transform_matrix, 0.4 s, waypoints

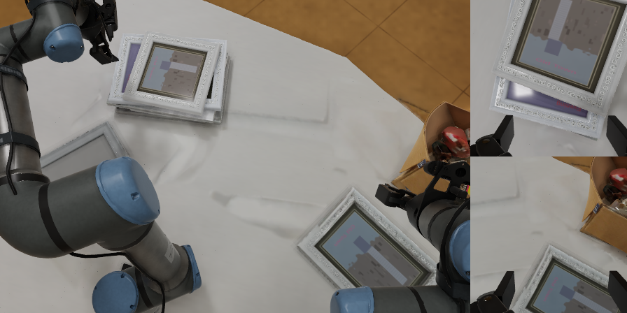R 378 -309 414, 48 0 -88, 0 -100 0, 88. L 623 482 279, 23 -16 -96, -91 -39 -16, 88. Camera 125 -14 1148, 30 9 -95, 28 -96 0
right matrix: 0.880 -0.004 0.476 0.378 -0.002 -1.000 -0.004 -0.309 0.476 0.002 -0.880 0.414; gripper: 0.088
left matrix: 0.353 -0.906 0.233 0.623 -0.906 -0.394 -0.158 0.482 0.235 -0.156 -0.959 0.279; gripper: 0.088

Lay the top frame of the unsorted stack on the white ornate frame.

left matrix: 0.039 -0.988 0.148 0.688 -0.978 -0.068 -0.198 0.510 0.205 -0.137 -0.969 0.176
